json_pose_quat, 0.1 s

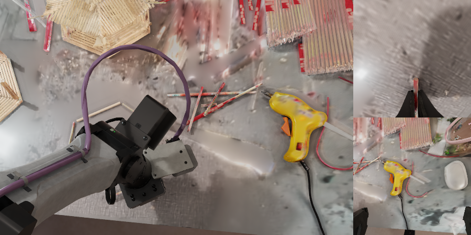R 273 -278 307, 45 1 -89, -2 -100 -3, 90. L 205 73 20, 6 -13 -99, -91 -40 -1, 3. Camera 9 -8 867, 35 3 -94, 2 -100 -3
{"right": {"position": [0.273, -0.278, 0.307], "rotation": [0.011, -0.973, 0.015, -0.229], "gripper": 0.090}, "left": {"position": [0.205, 0.073, 0.020], "rotation": [0.037, 0.836, -0.545, 0.061], "gripper": 0.003}}

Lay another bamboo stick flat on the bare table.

{"left": {"position": [0.206, 0.072, 0.014], "rotation": [0.036, 0.836, -0.544, 0.057], "gripper": 0.000}}
